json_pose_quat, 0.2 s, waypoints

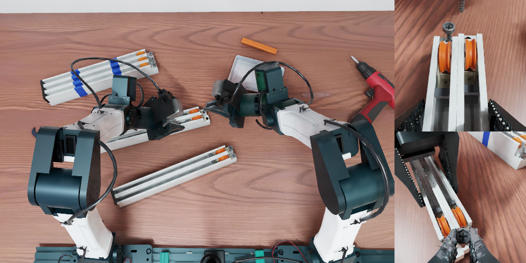R 385 6 91, 17 88 -44, 98 -18 1, 11. L 367 99 44, 20 -74 -64, -97 -26 0, 42. Camera 21 10 900, 34 4 -94, 1 -100 -4
{"right": {"position": [0.385, 0.006, 0.091], "rotation": [0.333, -0.650, -0.545, -0.411], "gripper": 0.011}, "left": {"position": [0.367, 0.099, 0.044], "rotation": [0.260, 0.719, -0.549, 0.337], "gripper": 0.042}}

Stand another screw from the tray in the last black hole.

{"right": {"position": [0.378, 0.005, 0.088], "rotation": [0.344, -0.647, -0.546, -0.406], "gripper": 0.000}, "left": {"rotation": [0.261, 0.715, -0.554, 0.338], "gripper": 0.000}}
